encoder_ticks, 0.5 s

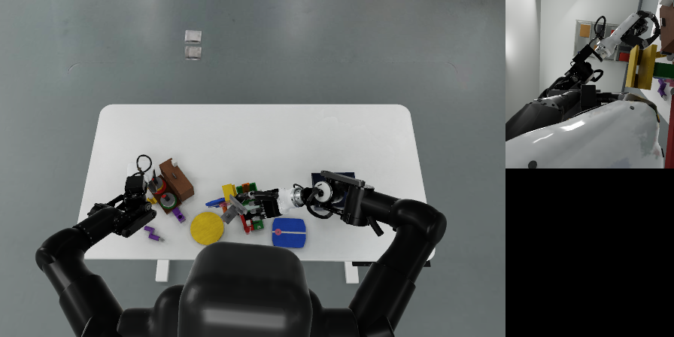R joints 83 -34 -19 90 53 3 -26, 356 10 224, 16 98 10, 12 8 -99, 15, tips -19 118 200, -20 161 220, -32 110 174, -53 115 167, -72 125 156. L joints -54 33 -4 -70 80 2 39, 478 301 67, 4 -24 -97, 98 21 -1, 14, tips 30 117 189, 33 168 199, 39 126 149, 60 131 142, 82 135 135. Camera 15 -40 1221, 40 1 -92, -2 -100 -2
2996,1662,1830,3073,2654,2083,1756,15,-19,118,200,-20,161,220,-32,110,174,-53,115,167,-72,125,156,1433,2427,2007,1249,2954,2069,2491,14,30,117,189,33,168,199,39,126,149,60,131,142,82,135,135

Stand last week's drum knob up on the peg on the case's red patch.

2996,1662,1830,3073,2654,2083,1756,0,-19,118,200,-20,161,220,-32,110,174,-53,115,167,-72,125,156,1421,2426,2035,1253,2938,2083,2485,0,30,117,190,33,168,199,39,126,149,60,131,142,82,135,135
